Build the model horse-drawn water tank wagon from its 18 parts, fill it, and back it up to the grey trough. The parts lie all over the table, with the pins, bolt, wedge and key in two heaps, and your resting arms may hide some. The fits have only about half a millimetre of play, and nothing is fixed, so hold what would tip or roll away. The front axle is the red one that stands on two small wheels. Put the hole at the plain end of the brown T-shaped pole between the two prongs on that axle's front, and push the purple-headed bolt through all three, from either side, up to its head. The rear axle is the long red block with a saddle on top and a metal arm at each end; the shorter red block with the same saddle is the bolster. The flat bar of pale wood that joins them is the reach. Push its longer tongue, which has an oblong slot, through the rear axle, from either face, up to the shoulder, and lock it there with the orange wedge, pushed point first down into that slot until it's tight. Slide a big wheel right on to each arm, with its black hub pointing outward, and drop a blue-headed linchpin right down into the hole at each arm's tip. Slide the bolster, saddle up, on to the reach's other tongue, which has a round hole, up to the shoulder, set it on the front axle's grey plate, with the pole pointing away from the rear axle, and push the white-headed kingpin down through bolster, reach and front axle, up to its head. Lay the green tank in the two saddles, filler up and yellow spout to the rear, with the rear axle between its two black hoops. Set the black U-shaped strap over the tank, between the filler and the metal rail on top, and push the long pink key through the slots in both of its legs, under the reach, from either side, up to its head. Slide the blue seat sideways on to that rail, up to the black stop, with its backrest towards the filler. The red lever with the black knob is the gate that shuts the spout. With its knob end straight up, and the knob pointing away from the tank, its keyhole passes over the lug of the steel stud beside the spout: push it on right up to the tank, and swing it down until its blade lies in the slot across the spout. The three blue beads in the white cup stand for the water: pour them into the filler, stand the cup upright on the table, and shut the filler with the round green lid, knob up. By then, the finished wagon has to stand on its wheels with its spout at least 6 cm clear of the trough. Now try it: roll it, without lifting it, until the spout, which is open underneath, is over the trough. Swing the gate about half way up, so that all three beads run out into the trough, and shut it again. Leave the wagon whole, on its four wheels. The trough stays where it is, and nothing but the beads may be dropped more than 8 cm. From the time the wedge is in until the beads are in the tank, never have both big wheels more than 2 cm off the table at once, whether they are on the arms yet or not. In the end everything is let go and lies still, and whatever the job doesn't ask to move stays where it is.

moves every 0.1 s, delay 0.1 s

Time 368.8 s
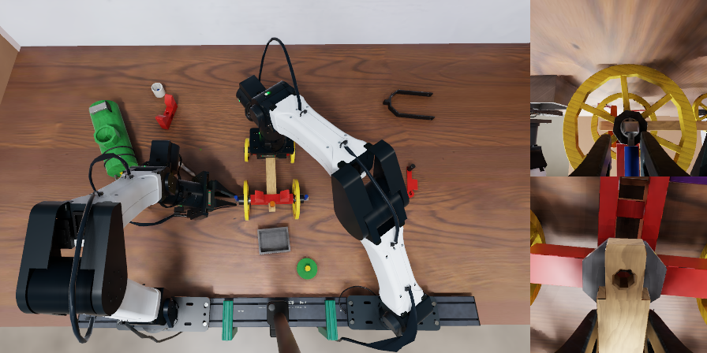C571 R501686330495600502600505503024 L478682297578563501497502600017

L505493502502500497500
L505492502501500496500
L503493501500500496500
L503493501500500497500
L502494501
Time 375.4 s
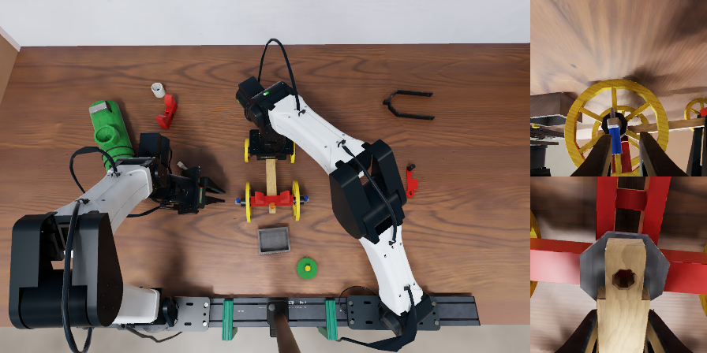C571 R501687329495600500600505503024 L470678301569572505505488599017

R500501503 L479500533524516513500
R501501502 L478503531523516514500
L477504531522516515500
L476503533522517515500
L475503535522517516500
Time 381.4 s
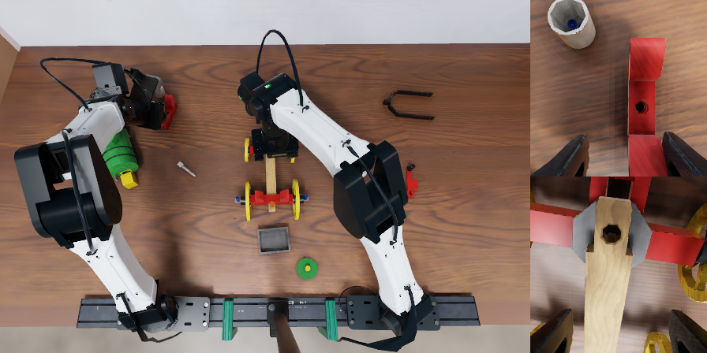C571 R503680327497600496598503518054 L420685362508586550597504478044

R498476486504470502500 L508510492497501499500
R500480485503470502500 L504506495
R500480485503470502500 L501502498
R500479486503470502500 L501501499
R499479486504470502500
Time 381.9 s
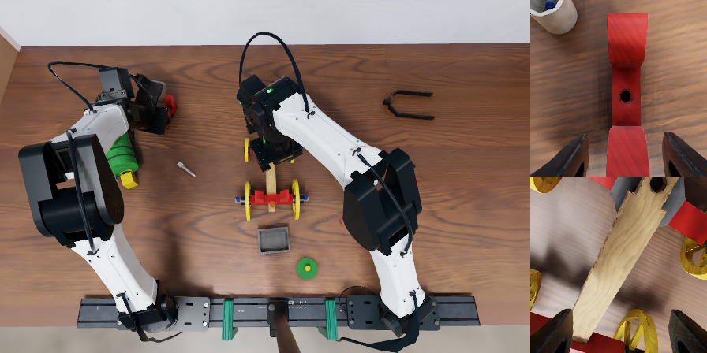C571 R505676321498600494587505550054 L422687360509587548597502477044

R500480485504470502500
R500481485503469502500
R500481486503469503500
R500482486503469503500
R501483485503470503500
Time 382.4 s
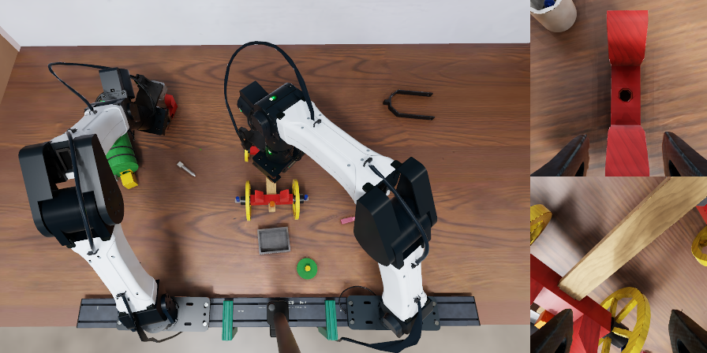C571 R507673315499600493567506574054 L422688360509587548597502477044

R500483486504470503500
R500484486504470503500
R501484486503469503500
R501485486503470503500
R501487488503472503500
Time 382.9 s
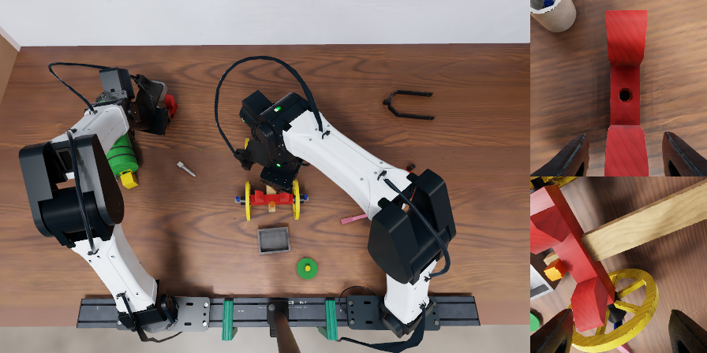C571 R510670309501600491534508594054 L422688360509587548597502477044

R499488491503477503500
R498489493503481503500
R498489493503483503500
R499489492503483503500
R498489494503485503500
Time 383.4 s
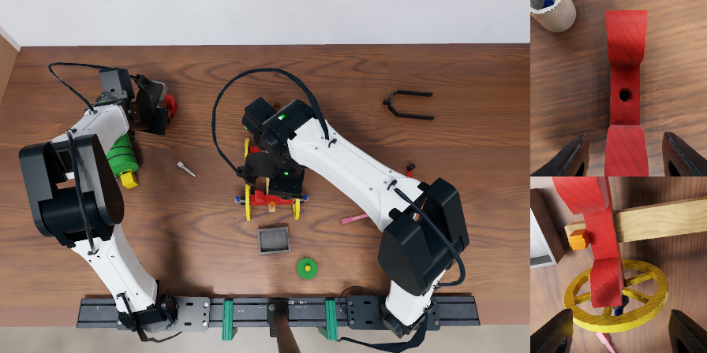C571 R511668305502600491512509599054 L422688360509587548597502477044

R498489495503486503500
R497490495503487503500
R497491496503491503500
R496491498503494503500
R496491500503496503500
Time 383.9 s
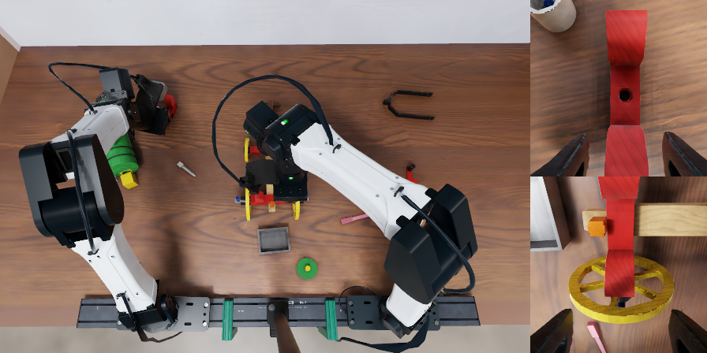C571 R512668304503600491501509600054 L422688360509587548597502477044

R495492500503497503500
R496492500503497503500
R496492500503498503500
R497492500502498502500
R497495500
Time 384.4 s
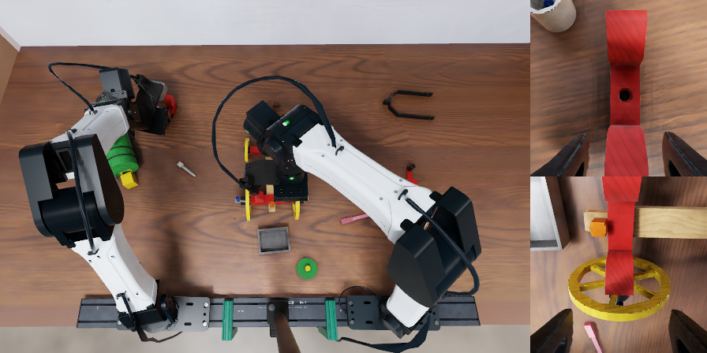C571 R512666304501600494498506600054 L422688360509587548597502477044

R498498500
R498499500
hold
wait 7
R498509500500501501491 L500500500500500500463
R497520499500501502491 L500499500500500500463
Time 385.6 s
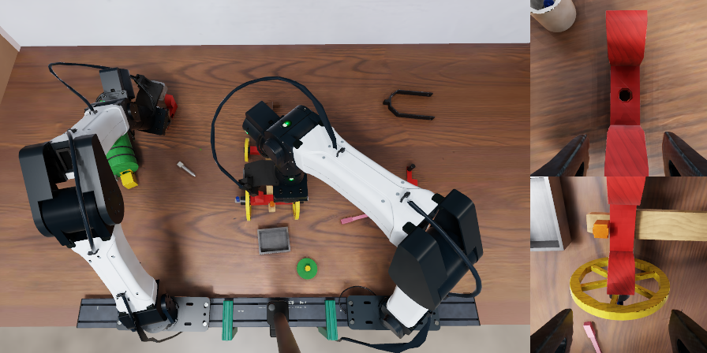C571 R511666304500600494497506600050 L422688360509587548597502477024

R498526496499501502495 L500499500500500500484
R503529490497501500500 L500499501500500500489
R503523491497501500500 L500499500500500500489
R503520492496501499500 L500499501500500500489
R502516493496501499500 L500499501
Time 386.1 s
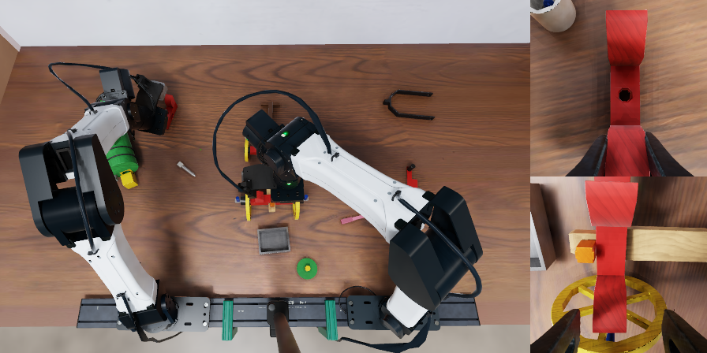C571 R510673305498600497496503600046 L422688360509587548597502477020

R502515494496501499500
R503516493496501499500 L500495500
R503516492496501499500 L500491500
R504515492495501498500 L500489501
R504513492495501498500 L500486501
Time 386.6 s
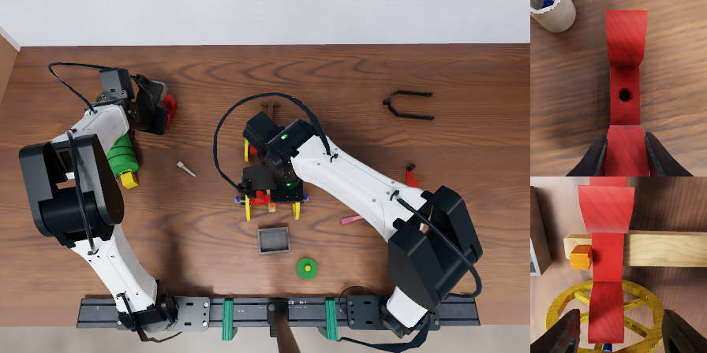C571 R509674306497600498496502600046 L422688360509587548597502477020

R503513492495501499500 L500483502
R503513492495501499500 L499481503
R503513492495501498500 L499478504
R503511494496501499500 L499479504503500501490
R502509496497501499500 L499480505504500501490
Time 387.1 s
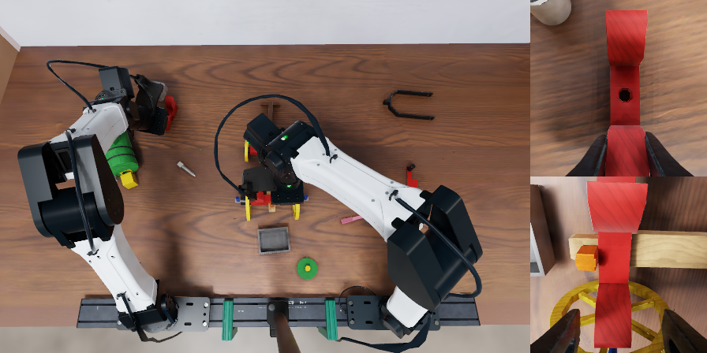C571 R510676304497600496496504600046 L422687359510589545597500477020

R502507497 L499481506504500501490
R501504499 L499481506504500501490
L499481506504500501490
L498481506504500501490
L498481507504500501490
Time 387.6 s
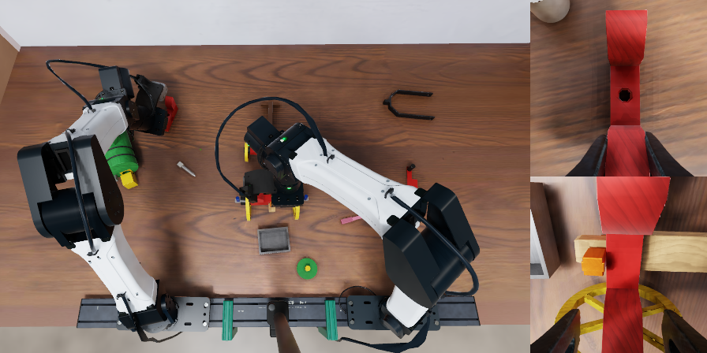C571 R510677303498600494497506600046 L423686358510589545597500477020

L498484507504500501490
L498489505503500501490
L499497502
hold
hold
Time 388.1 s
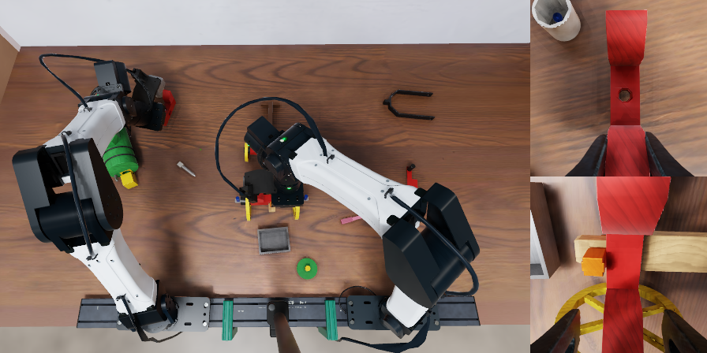C571 R510677303498600494497506600046 L422682360510587548597502477020

hold
R500500501500500500462
R500500501500500500462
R500500500500500500484
R500500500500500500489
R500500500500500500489
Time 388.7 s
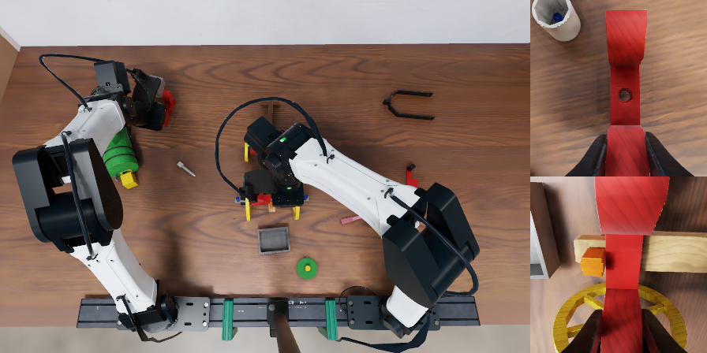C571 R510678303498600494497506600020 L422682360510587548597502477020

R500500500500500500489
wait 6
R500500499503500500490
R501500499507500500490
R502500498508500500490
R502501496508500499490
R502501496505500499490
R502501497
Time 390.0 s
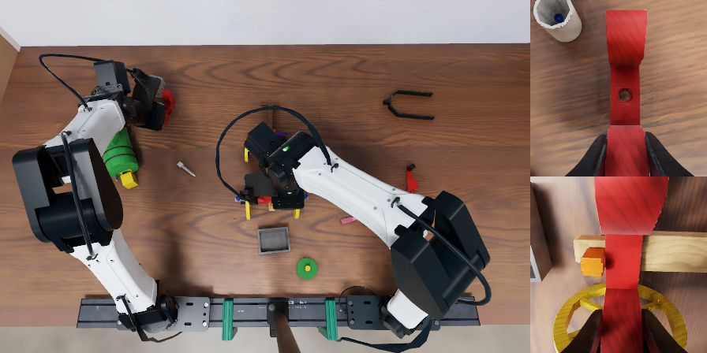C571 R510677303497600503497497600020 L422682360509587548597502477020

R502500498
R502501498
R502501498
R502500498
R502500498
R502501498
R502501498
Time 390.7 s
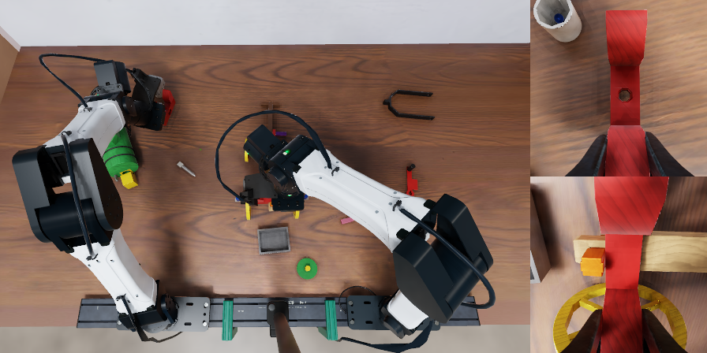C571 R510677303497600504497496600020 L422682360509587548597502477020

R502500499
R502500499
R502500499
R502500499
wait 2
L515498502499508501490
L529495504499516502490
L542494504499523502490
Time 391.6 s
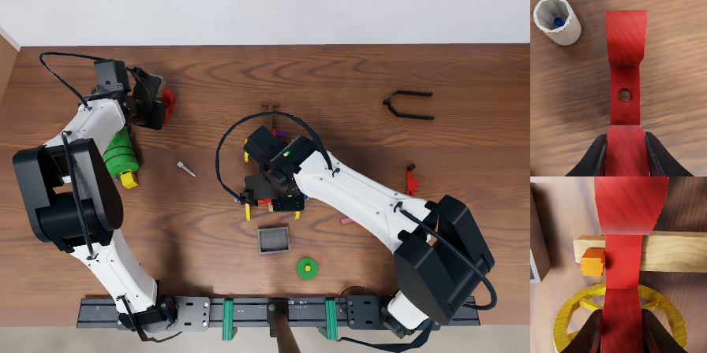C571 R510677303497600504497496600020 L425680361510587548596504472020

L548497502498527502490
L548499499498528501490
L548498498498528501490
L548497495499528501490
L548496495499528501490
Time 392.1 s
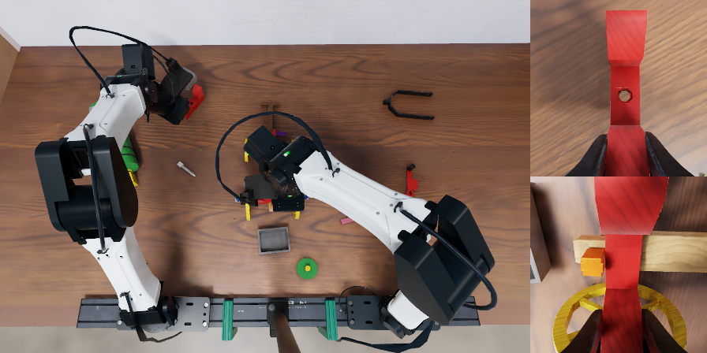C571 R510677303497600504497496600020 L441677364521588542583506445020

L533499494499520500490
L533499494500520499490
L536499490499522499490
L529500492498518499490
L535498491499520498490
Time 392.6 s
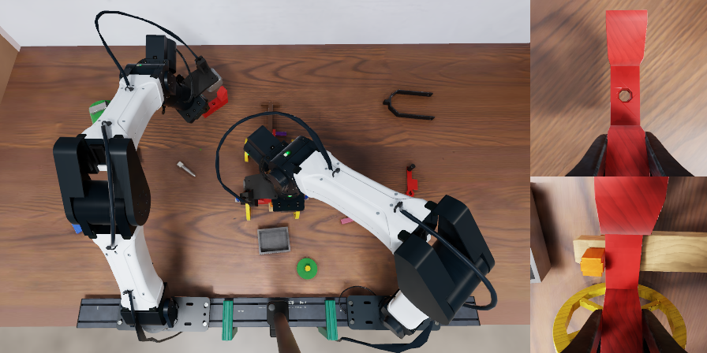C571 R510677303497600504497496600020 L457674364530589534563508423020

L538497489499522498490
L530499490499518498490
L534498488500520498490
L537497485499522498490
L529499487498517498490
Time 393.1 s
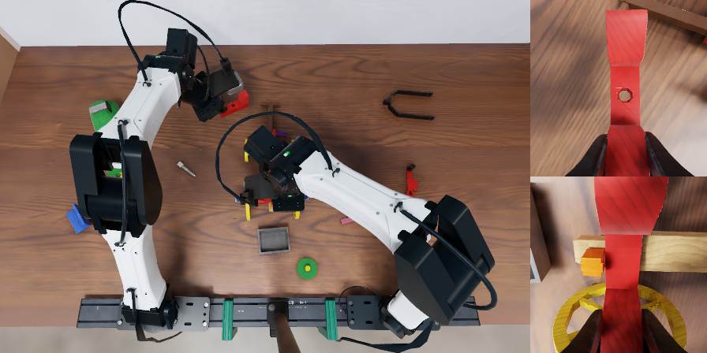C571 R510677303497600504497496600020 L469671362537589527543509410020

L534497486499519497490
L535497483499521497490
L529498485499518497490
L529499484499518497490
L526501484499516497490
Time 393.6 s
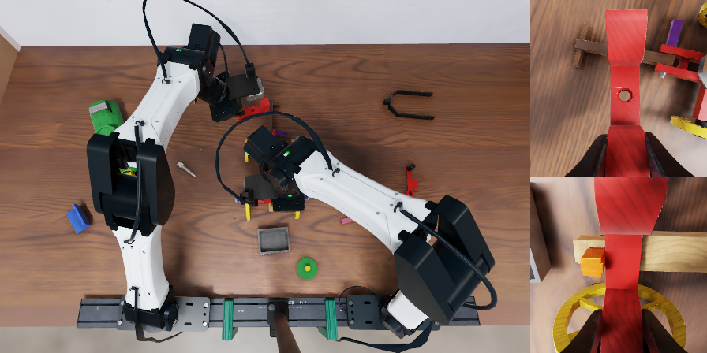C571 R510677303497600504497496600020 L482668358542589519522510403020

L525502484499515497490
L521506483498513497490
L516510484497510497490
L511513485497507497490
L507514486496505498490
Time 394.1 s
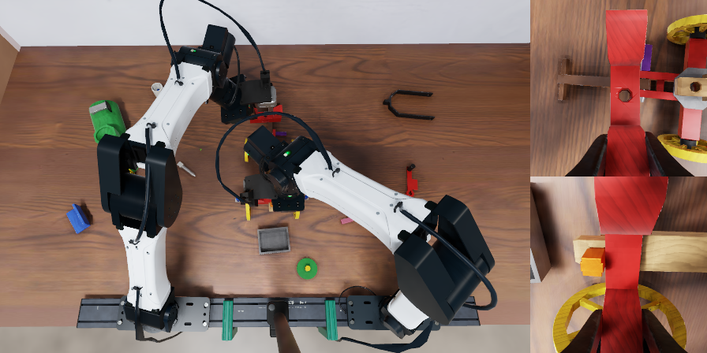C571 R510677303497600504497496600020 L489667356545588516508513401020

L505516484495503498490
L504515485495503498490
L503516484495502498490
L503513485495502498490
L503511485495502498490
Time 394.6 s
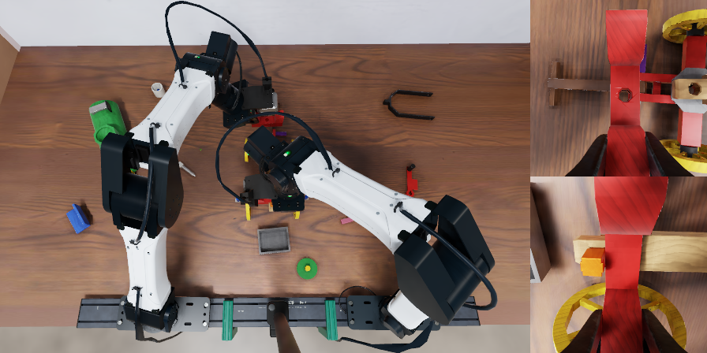C571 R510677303497600504497496600020 L489672354545588514507512401020

L503508486496502498490
L504507487496502498490
L504505487496502498490
L504503488497501498490
L503503489497501498490
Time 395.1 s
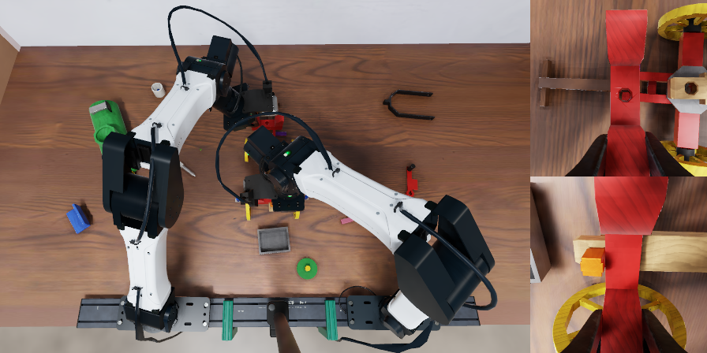C571 R510677303497600504497496600020 L489673354545588513507512401020

L502503488496501498490
L503499491497501498490
L502497494
L501497496
L500497497
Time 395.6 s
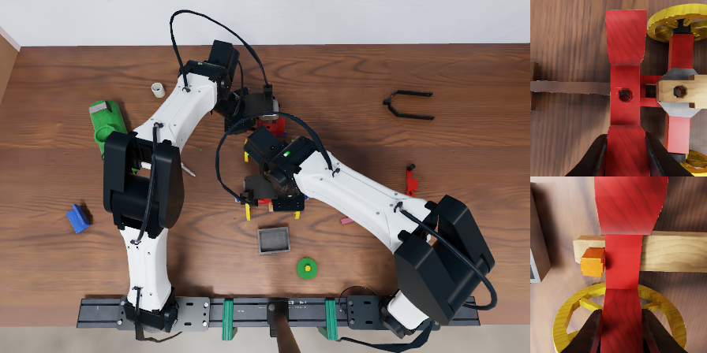C571 R510677303497600504497496600020 L490675351547588510506509401020

L500497499
L500497499
L500496501
L500497501
hold
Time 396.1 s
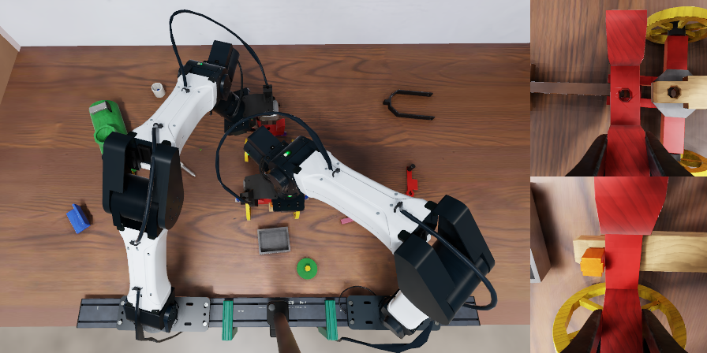C571 R510677303497600504497496600020 L490674351547588510506508400020

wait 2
L501500498501500499490
L502500495
L502500494
L503500496500501499490
L502501498
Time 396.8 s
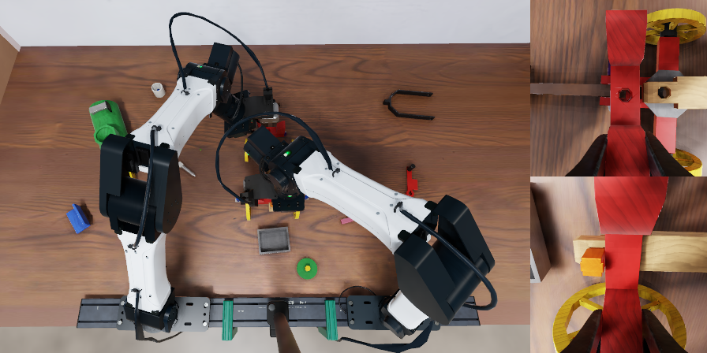C571 R510677303497600504497496600020 L491674349547588510505508400020

L501502500
L501502500
L501502500
L500502500
L500502500
L500502500
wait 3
L500501499
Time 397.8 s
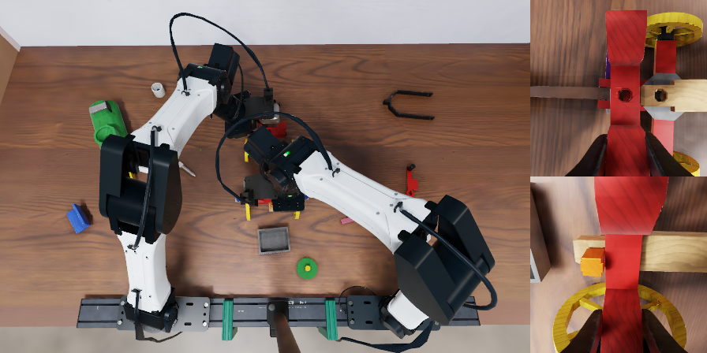C571 R510677303497600504497496600020 L491674349548587509505508400020

L500501498
L500501497
L500499497
L501498496
L501498496
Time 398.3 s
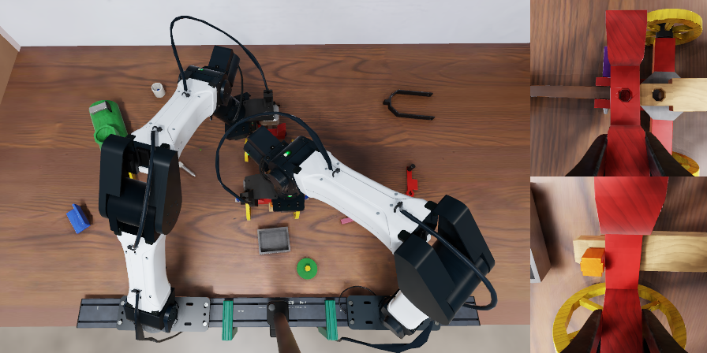C571 R510677303497600504497496600020 L491675348548587509505508400020

L501498497
L501498498
L500498499
L500498499
L501498499
L500498499
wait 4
L500500498
L500500497
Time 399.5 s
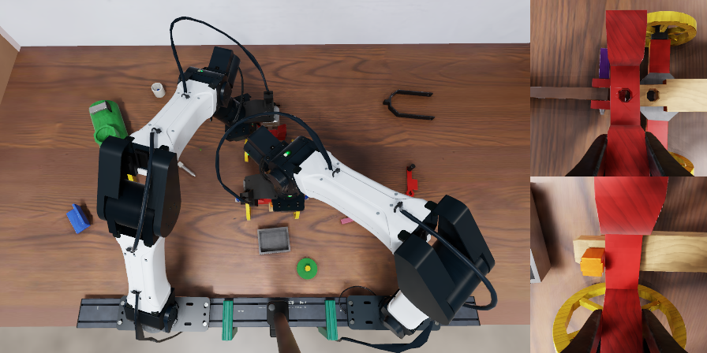C571 R510677303497600504497496600020 L491674347548587509505508400020

L500501496
L501501496
L501502495
L501501494
L500502494
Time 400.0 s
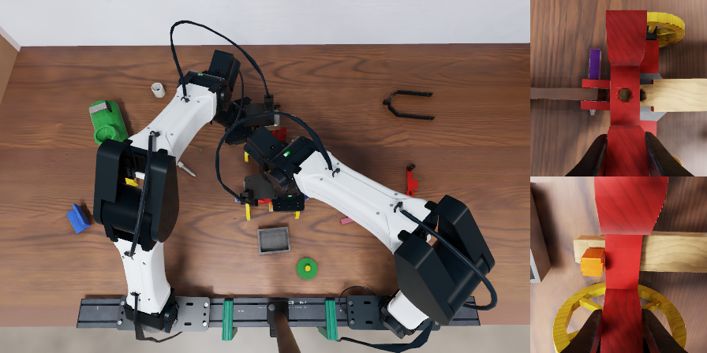C571 R510677303497600504497496600020 L491674344548587509504508400020

L500501494
L500502495
L500502496
L500502498
L500502497
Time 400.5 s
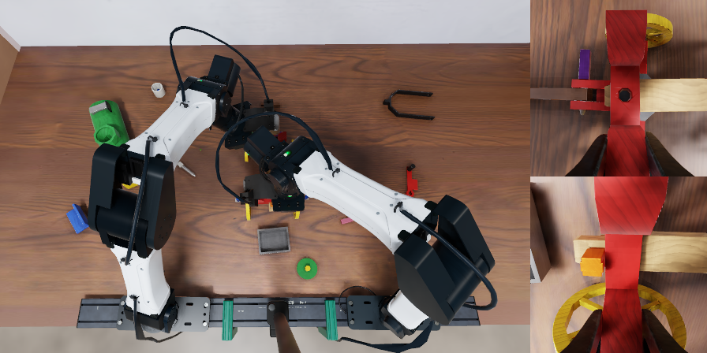C571 R510677303497600504497496600020 L491674342548587510504509400020

L500502498
L500503498
L500503498
L500503498
L500503498
L500503499
